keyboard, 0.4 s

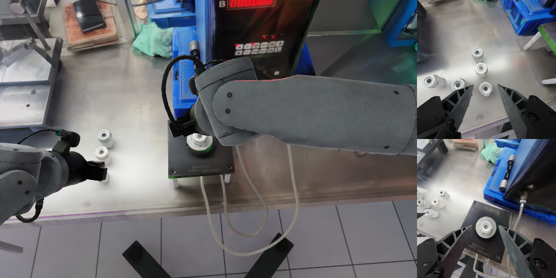R -20 532 338, -20 88 44, 91 0 42, 49. L -265 637 284, 10 87 48, 98 -1 -20, 46. Camera 715, 0 87 49, 100 0 0

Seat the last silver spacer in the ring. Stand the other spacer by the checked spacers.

esc
